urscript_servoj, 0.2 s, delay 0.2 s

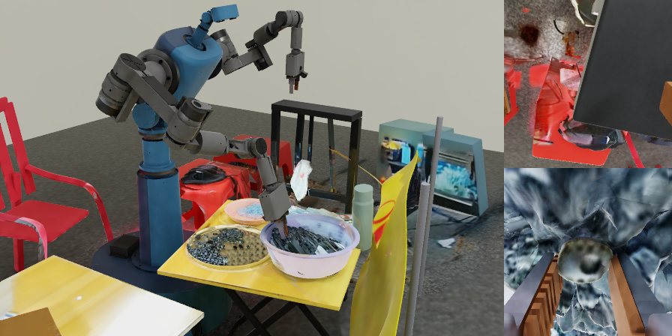R joints 0 77 -72 -141 -70 71, 458 -219 96, 33 -9 -94, 3 100 -8, 21. L joints -64 8 -114 -108 115 -37, 276 490 410, -2 -1 -100, 1 -100 1, 68. Camera 905 -1736 895, -32 88 -34, 94 35 0
servoj([0.0000, 1.3361, -1.2625, -2.4648, -1.2229, 1.2429]) # right
rq_move(178) # right
servoj([-1.1147, 0.1466, -1.9860, -1.8876, 2.0075, -0.6431]) # left
rq_move(0) # left

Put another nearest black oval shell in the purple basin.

servoj([0.0066, 1.3324, -1.2732, -2.4592, -1.2296, 1.2437]) # right
rq_move(132) # right
